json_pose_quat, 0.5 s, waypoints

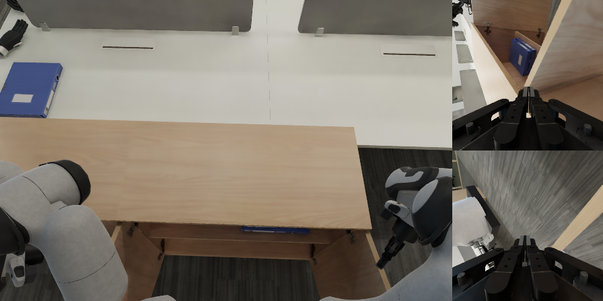R 213 -444 458, -65 41 -64, 36 -57 -74, 1. L 238 526 448, 31 -78 -55, -20 51 -83, 1. Camera 51 40 1504, 46 2 -89, 3 -100 0
{"right": {"position": [0.213, -0.444, 0.458], "rotation": [0.340, -0.848, -0.315, 0.258], "gripper": 0.001}, "left": {"position": [0.238, 0.526, 0.448], "rotation": [0.090, -0.163, 0.866, -0.465], "gripper": 0.001}}

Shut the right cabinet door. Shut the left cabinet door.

{"right": {"position": [0.206, -0.510, 0.445], "rotation": [0.420, -0.906, -0.014, 0.042], "gripper": 0.000}, "left": {"position": [0.190, 0.511, 0.352], "rotation": [0.072, -0.151, 0.886, -0.432], "gripper": 0.000}}
